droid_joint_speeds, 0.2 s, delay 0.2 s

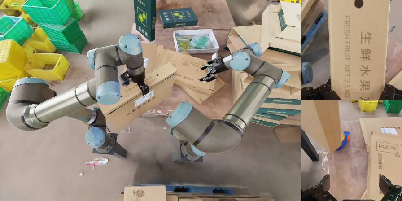R joints 50 -103 97 -66 -59 -306, 419 -320 662, 13 58 -81, 99 -16 5, 88. L joints 17 -111 89 -73 -89 -22, 230 50 736, 4 -6 -100, 77 64 0, 73. Camera -170 -31 1363, 47 3 -88, 7 -100 0

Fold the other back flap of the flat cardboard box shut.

[0.00, 0.00, 0.00, 0.00, 0.00, 0.00, 0.00, -0.17, -0.07, 0.06, 0.01, 0.04, -0.46, 0.61]
